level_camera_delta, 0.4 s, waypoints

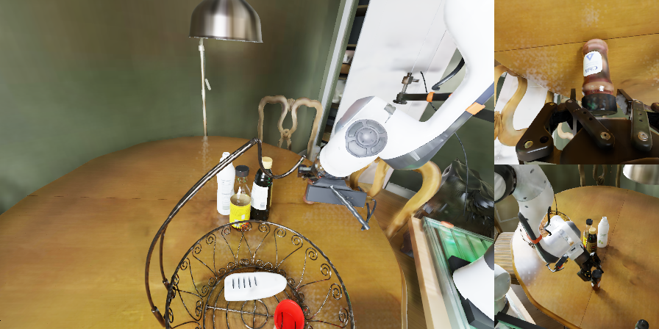R 252 363 565, 10 72 68, -99 1 14, 64. Camera 461, 3 50 87, 100 -6 0

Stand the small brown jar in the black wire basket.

R501502500498500502497
